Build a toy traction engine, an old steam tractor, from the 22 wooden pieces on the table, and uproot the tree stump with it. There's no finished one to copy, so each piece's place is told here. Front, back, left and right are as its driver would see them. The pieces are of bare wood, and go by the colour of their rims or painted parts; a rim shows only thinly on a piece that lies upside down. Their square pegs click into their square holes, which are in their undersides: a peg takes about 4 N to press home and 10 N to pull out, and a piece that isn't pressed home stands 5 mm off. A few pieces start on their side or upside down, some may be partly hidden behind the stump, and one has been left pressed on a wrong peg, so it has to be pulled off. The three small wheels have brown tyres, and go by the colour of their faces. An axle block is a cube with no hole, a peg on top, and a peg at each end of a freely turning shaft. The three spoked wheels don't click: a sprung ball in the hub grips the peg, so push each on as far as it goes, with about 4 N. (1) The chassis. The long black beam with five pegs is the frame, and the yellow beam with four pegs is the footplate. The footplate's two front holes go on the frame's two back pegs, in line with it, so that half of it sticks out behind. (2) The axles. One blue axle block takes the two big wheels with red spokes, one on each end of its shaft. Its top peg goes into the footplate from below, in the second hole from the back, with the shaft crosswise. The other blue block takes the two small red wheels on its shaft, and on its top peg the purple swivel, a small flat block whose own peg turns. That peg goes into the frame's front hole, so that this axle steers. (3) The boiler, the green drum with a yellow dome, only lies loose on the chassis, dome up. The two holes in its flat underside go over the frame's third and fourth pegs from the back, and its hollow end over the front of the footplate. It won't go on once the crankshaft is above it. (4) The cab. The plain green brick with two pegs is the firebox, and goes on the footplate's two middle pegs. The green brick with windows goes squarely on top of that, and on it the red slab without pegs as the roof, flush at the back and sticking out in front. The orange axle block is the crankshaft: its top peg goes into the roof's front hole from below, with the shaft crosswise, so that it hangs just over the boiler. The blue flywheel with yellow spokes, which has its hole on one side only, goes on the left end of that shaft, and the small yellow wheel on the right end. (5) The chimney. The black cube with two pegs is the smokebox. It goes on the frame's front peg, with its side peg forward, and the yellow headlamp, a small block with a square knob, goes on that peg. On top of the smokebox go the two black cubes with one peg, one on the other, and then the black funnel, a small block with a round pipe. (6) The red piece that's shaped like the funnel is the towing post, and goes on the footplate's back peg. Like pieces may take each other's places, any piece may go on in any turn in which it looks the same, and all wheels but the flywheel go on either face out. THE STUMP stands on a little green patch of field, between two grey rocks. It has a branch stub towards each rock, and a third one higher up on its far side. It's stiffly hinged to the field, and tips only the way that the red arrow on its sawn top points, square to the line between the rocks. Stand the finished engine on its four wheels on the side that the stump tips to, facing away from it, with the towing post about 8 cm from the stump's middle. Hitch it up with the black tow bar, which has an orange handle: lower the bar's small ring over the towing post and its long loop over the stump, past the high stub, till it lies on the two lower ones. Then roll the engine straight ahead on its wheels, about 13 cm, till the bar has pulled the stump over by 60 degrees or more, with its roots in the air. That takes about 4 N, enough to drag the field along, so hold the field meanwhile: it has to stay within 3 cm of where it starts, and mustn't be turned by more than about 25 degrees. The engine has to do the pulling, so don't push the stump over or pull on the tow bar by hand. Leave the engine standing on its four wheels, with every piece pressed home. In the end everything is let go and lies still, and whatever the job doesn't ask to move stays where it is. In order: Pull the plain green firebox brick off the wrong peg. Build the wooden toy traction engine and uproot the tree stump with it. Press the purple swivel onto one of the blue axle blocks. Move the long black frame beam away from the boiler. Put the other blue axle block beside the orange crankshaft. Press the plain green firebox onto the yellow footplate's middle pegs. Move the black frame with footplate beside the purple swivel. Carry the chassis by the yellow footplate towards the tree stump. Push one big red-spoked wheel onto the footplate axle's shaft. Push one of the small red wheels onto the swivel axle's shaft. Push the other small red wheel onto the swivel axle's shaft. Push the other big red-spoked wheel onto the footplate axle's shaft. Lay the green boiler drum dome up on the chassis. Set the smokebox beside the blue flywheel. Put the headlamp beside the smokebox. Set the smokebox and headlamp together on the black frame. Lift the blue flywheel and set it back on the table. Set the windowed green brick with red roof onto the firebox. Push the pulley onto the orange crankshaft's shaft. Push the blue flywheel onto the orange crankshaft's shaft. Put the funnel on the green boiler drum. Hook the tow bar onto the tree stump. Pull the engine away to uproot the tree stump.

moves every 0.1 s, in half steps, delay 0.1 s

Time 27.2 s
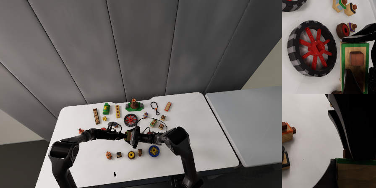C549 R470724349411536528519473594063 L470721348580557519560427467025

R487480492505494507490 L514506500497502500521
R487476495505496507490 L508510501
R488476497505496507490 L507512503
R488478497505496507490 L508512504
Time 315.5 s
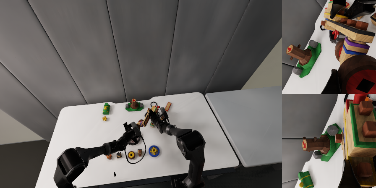C549 R516717388475559577542578454031 L490709358540552575553554434051

L509514509
L507516510
L504514509
L506514508
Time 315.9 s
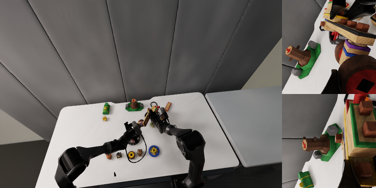C549 R516717388475559577542578454031 L491709359540553575553553434051

L506512508
L506512505
L506510505
L503510505
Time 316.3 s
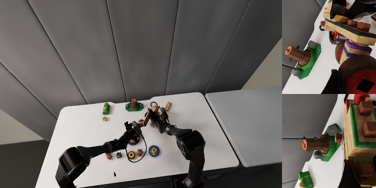C549 R516717388475559577542578454031 L491710359540553575552553434051

L505510504
L504508502
L503506500
hold
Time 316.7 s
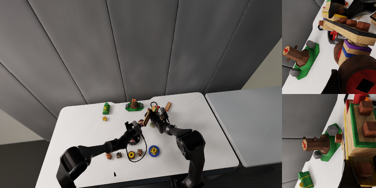C549 R516717388475559577542578454031 L491711360541554574552553433051

hold
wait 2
L499494496502498499490
L499490488
L498490487
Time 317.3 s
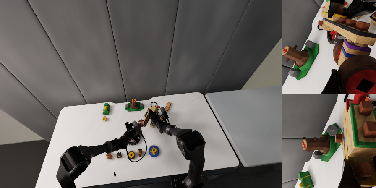C549 R516717388475559577542578454031 L491711360541554573552552432051

L498490487
L494490495
L493492500
L492494503
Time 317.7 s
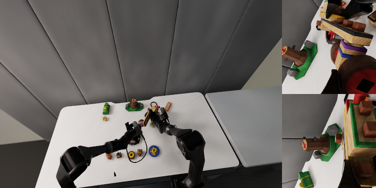C549 R516717388475559577542578454031 L492711359541555573552552432051

L493496505
L495496506
L496498505
L497498507
L497500507
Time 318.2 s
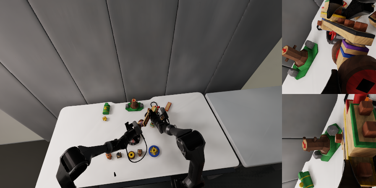C549 R516717388475559577542578454031 L491711359541554573552552432051

L497498507
L498498504
L498496504
L498496504
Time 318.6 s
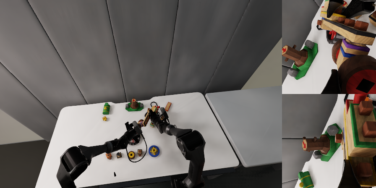C549 R516717388475559577542578454031 L491711359541554573552552432051

L498496504
L498496504
L498496504
hold
hold
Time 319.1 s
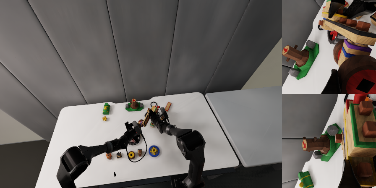C549 R516717388475559577542578454031 L491711360541554574553552433051

hold
hold
L500500500
hold
L501502502
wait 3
L501502502
hold
hold
L501502502
hold
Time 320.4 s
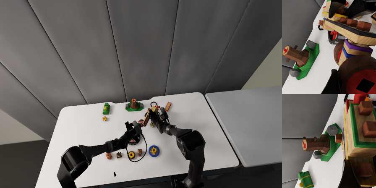C549 R516717388475559577542578454031 L491711360541554574552553433051

L501502502
L502500503
L502502503
L502502503
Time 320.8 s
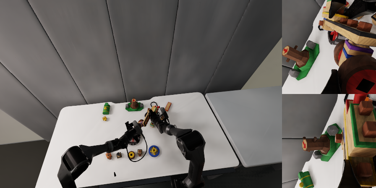C549 R516717388475559577542578454031 L492712361541553574553552433051

L502504503
hold
hold
hold
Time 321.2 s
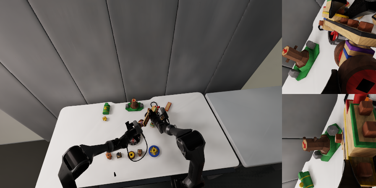C549 R516717388475559577542578454031 L492712361541554574553552433051

hold
R496498498 L502504503498500501490
R493496497 L502508506
R489494495501498502490 L503510508496502501490
R489496495 L504512509
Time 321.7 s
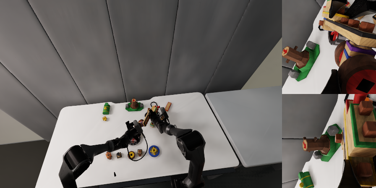C549 R516717388475559577542578454031 L492712362540553574553553433051

R488496494 L502512506
R487496495 L502510503
R485496493 L500510500
R485496493 L500510500
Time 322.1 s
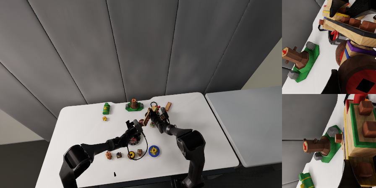C549 R516716388476559577541578453031 L493712363541554574553552433051

R485496493 L500510500
R485496493 L500510500
R485498493 L502510499
R485498493 L502508499
R488498494 L500506500
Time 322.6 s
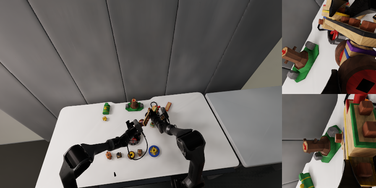C549 R516716388476559577542578454031 L493713363541554573553552432051

R488498494 L500506500
R488498494 L500506500
R488498494 L502506499
R488498494 L502506499
R488498494 L502506499
R488498494 L500506500
R488498494 L500506500
R488498494 L500506500
R488498494 L502506499
R492496496 L501506502
R496496498501500502490 L501504502496502501490
R489494495 L501506504496504501490
R481492494501496502490 L503510505494504502490
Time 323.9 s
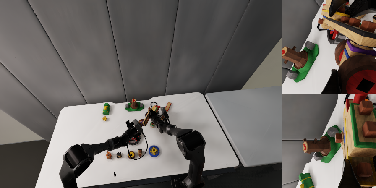C549 R516716388476559577541578454031 L493713363542555573552551432051

R480492492 L502510503
R481494491 L503510500
R480494492 L501510502
R480494492 L501510502
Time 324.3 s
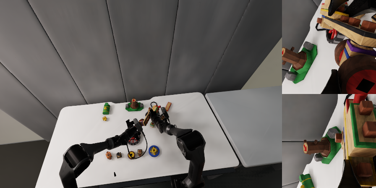C549 R517716388476558578541578454031 L493713364543556571551550430051

R480492492 L501510502
R480494492 L501510502
R480494492 L501510502
R480494492 L501510502
R480494492 L501510502
R480494492 L501510502
R480494492 L501510502
R480494492 L501510502
R480494492 L501510502
R485494493 L501508502
R490494497501498502490 L501506502497504502490
R481490494 L501510504495504503490
R471486491501494502490 L502516506492504503490
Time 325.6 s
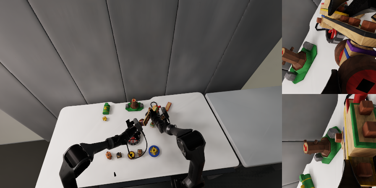C549 R517716389476558578541579453031 L493713364543557570551549429051

R470486489502494503490 L502516503495504503490
R470488489502492503490 L501514502
R470488489501492502490 L500514503
R470488489501494502490 L501514502
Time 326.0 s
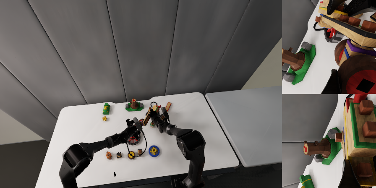C549 R517716389477558578541579454031 L492713364544558569550548428051

R470490489501494502490 L503514500
R470490489500494503490 L503514500
R470488489500494503490 L503512500
R470488489501494504490 L503512500
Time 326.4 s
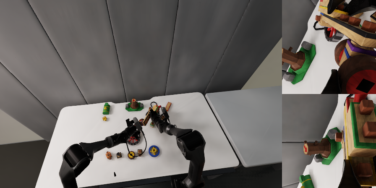C549 R517716389477558578541579454031 L492713365544558569550548428051

R470490489500494503490 L503512500
R470490489500494503490 L504512499
R470488489500492503490 L504512499
R470488489500492503490 L504512499
R470488489501494504490 L504512499
R470490489500494503490 L504512499
R470490489500494503490 L503512500
R477490492 L503510500498502501490
R485492496501498502490 L501508502497504500490
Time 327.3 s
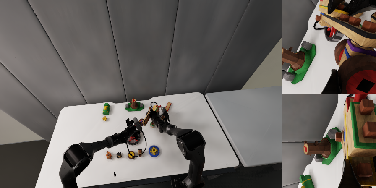C549 R517716389477558578541579454031 L492713365544558569550548428051

R473486493502496503490 L503514505496506498490
R459480487502492503490 L503520505496508498490
R460482489502492503490 L503518505497506500490
R462482488502490503490 L504516502
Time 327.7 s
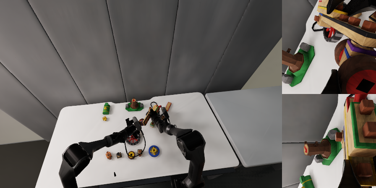C549 R517716389477558578541579454031 L492713365547558567548547426051

R461484486502490503490 L506516501
R461484486501492504490 L506516501
R462484488501492504490 L506516501
R462484488501492504490 L507514500
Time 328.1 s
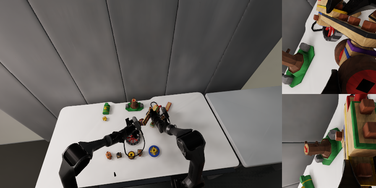C549 R517716389477558578541579454031 L492713366547558566548546425051

R462484488501492504490 L507514500
R462484488501492504490 L507514500
R462484488501492504490 L507514500
R462484488501492504490 L507514500
R462484488501492504490 L507514500
R462484488501492504490 L509514499
R462484488501492504490 L509514499
R500500500500500500490 L500500500
hold
R494498499
R494498499
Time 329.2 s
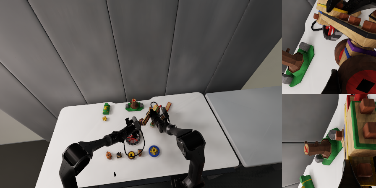C549 R517716389477558578541579454031 L491714366547559566547546425051

R494498499
R482492496500496503490 L503508500502502499490
R470486492501494504490 L506512501500506497490
R456480487501492504490 L508516501499508496490
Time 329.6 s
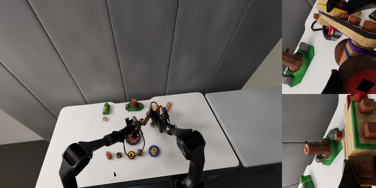C549 R517716389477558578541579454031 L491713366547559566548546425051

R444476481503488505490 L511522502498508497490
R447478481502488503490 L512522499499506498490
R447480481501488504490 L513520498
R447480481502488506490 L515518497
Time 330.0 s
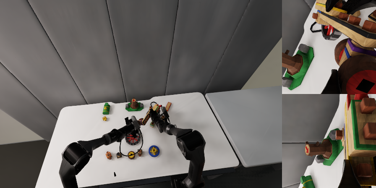C549 R517715389477557579541579454031 L491714367550558564546545423051

R448478483502490506490 L515516497
R448480483502490506490 L515514497
R447480481502488506490 L517514496
R450480482502490506490 L517514496
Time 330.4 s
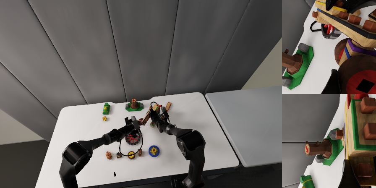C549 R517715389477557579541579455031 L490714367550558564546545423051

R450480482500490507490 L517514496
R450480482502490506490 L517514496
R450480482500490507490 L517514496
R450480482502490506490 L517514496
R450480482502490506490 L517514496
R450480482502490506490 L517512496
R500500500500500500490 L500500500500500500490
hold
R494498499
R494498499
R494496499 L502502499500500500516
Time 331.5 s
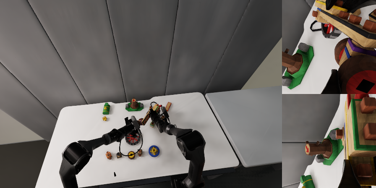C549 R517715389477557579541579455031 L490715367550559564546545423051

R493496497 L502502499500500500516
R494498499 L502502499500500500514
R515504507 L503496498
R528506512499506498490 L503492498
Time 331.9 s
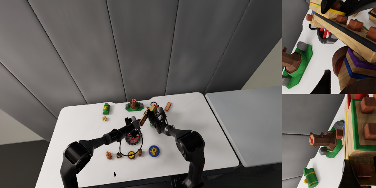C549 R512714387473556578542580457031 L490716367549559564546544423067

R524506510 L503492498
R515506507 L503494498
R506506501 L503494498
R502506499 L502494499
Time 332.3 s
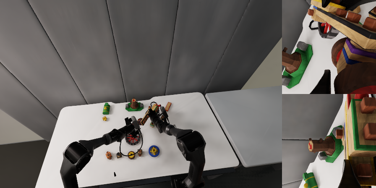C549 R515714389475556579541580456031 L490716367549559564546545423067

R500506500 L502494499
R500506500 L500494500
R500506500 L500496500
R500504500 L500496500
hold
